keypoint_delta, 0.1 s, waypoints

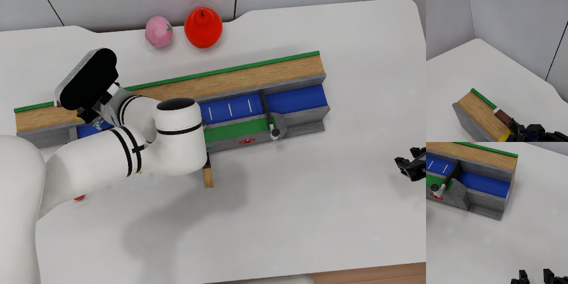R 346 760 168, -18 94 30, 85 0 52, 28. L -230 760 285, -58 71 40, 57 0 82, 17. Camera 932, 0 97 25, 100 0 0

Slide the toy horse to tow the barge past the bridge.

R500500501504499501496500497 L480500493488500483508499511
